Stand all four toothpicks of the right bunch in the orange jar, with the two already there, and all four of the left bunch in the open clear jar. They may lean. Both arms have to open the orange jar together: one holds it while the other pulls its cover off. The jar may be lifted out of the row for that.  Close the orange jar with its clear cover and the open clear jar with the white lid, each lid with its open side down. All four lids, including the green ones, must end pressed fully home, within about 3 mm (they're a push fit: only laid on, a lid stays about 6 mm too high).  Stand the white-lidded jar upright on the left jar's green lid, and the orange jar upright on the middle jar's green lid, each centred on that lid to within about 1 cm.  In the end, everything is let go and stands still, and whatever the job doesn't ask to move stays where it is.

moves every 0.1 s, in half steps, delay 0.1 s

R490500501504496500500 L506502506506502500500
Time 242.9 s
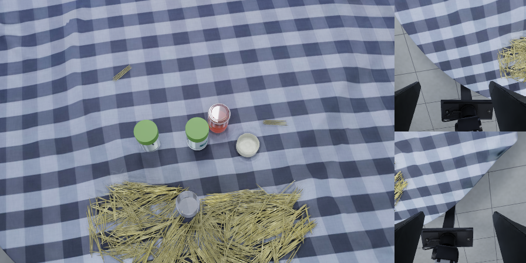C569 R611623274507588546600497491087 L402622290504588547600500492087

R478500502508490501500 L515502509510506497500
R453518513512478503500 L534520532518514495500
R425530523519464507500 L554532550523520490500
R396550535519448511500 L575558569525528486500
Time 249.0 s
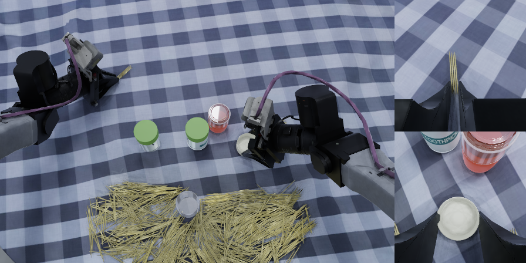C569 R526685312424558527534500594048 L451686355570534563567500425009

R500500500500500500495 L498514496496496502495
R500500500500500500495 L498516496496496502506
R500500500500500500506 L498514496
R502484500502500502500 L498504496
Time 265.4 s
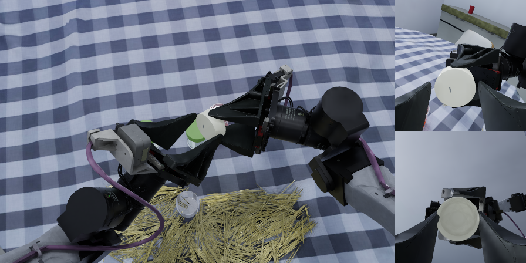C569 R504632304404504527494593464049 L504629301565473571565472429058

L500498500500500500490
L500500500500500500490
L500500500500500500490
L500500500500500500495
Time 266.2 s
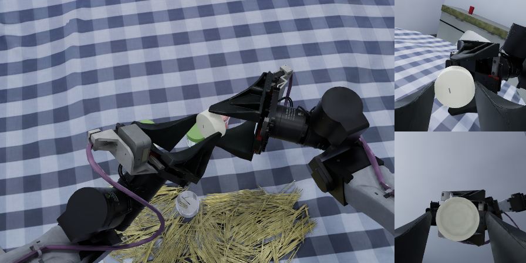C569 R504632304404504527494593464069 L504628301565473571565472429049

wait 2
R511504509 L485480489502500498500
R521508517 L470458476506500494500
R538514531512498499500 L457462463502502500500
R553518546524498496500 L449476453499504508500
R549518549549494491500 L463526456486508529500
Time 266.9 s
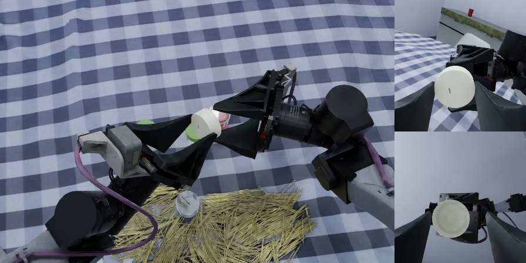C569 R507633306404504528494594466069 L501624299565472570565472429049

R537514542573490487500 L479566461477514548500
R524506532589486484500 L489586459474518558500
R524504530597484481500 L493578458474522558500
R526508532601486481500 L497558460476524556500
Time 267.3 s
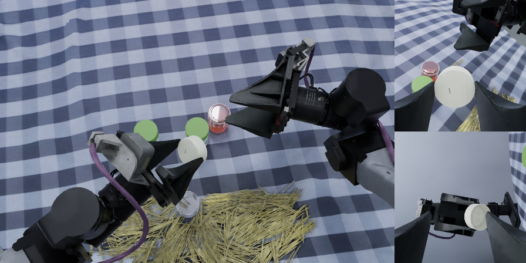C569 R514633312403501526500600498069 L497640293572509569569480430049

R528514534601486479500 L503546460476526556500
R527522536599486479500 L505544460476528556500
R527526536601486479500 L509554459474528556500
R526542534601486479500 L508564463474526556500
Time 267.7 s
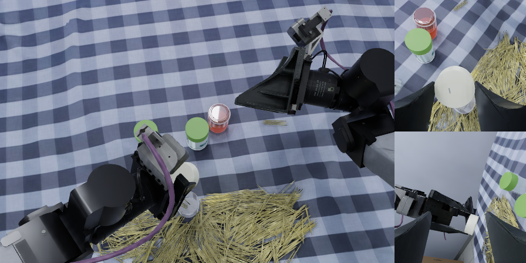C569 R517633316402499520508589545069 L494653286567550554566492425049

R526556534601488481500 L506564466476524554500
R524586534601488481500 L506548474481520543500
R524610534599488481500 L507538479484516533500
R520632529587488484500 L505524486489512521500
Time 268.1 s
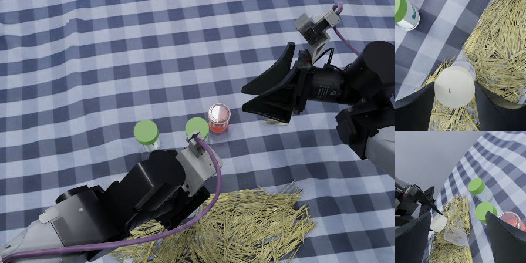C569 R520640319401500515512557582069 L494665280551578537559500419049

R517648521575490487500 L505514490493508515500
R515654515557492488500 L504506494494506506500
R515650511545494489500 L504500496
R515626509539494491500
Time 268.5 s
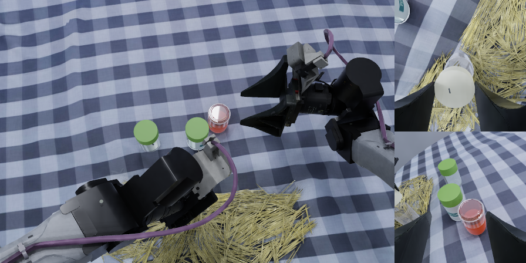C569 R522659322401502511511521597069 L494667279546583532555501417049

R515608507534494494500 L500500496
R512582505524496494500 L500500496
R512568503516496497500 L500500496
R512548503508498497500
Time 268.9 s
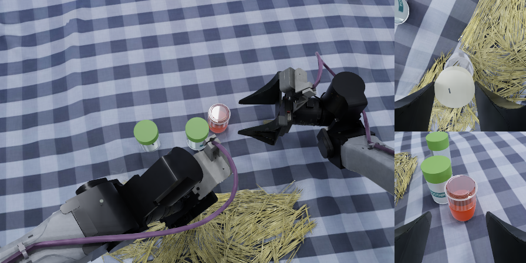C569 R522671322401504510510504599069 L494667278546583531555501416049

R512540501
R512536499
R512534499
R512534499494498498500
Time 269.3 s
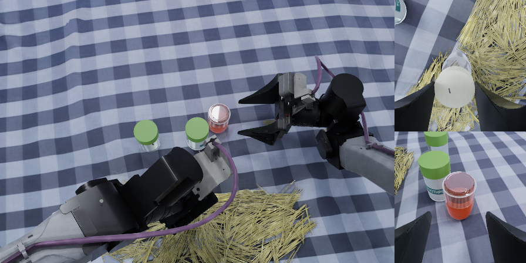C569 R522673323401503509509499600069 L494667278546583530554500416049

R508530497494498498500
R504520498
R500508498
hold
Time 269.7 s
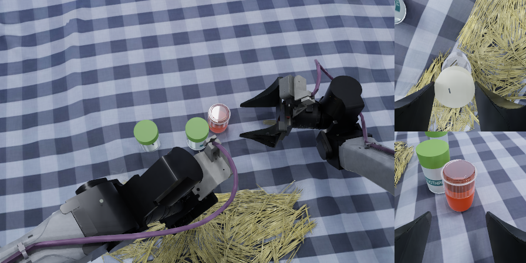C569 R523677323400504509509501600069 L494667278546583530554500416049

hold
hold
hold
R488506501 L506508502
R478510502 L510516503
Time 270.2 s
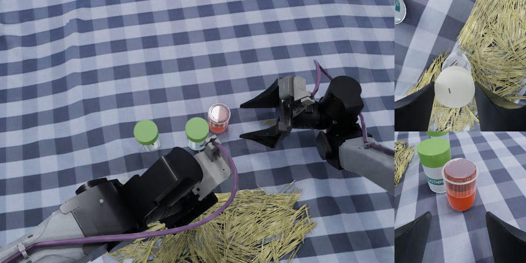C569 R523677322400505508508502600069 L494667278546583530554500416049

R464516504 L510524503
R453516509 L506528504
R443506512 L502532500
R445496516504504504500 L494542494
